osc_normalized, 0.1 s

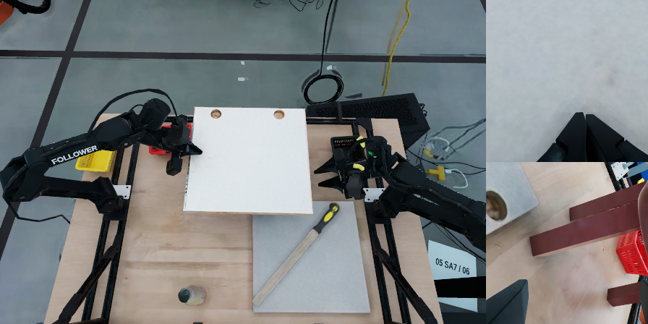R 63 -226 155, -8 92 -38, 40 38 83, 52. L 119 157 218, 1 -77 -64, -100 -1 0, 0. Camera -274 12 1025, 41 1 -91, 2 -100 0

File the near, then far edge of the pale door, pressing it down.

[0.047, 0.005, 0.046, 0.086, -0.082, 0.001, -0.31, 0.000, 0.000, 0.000, 0.000, 0.000, 0.000, 1.00]
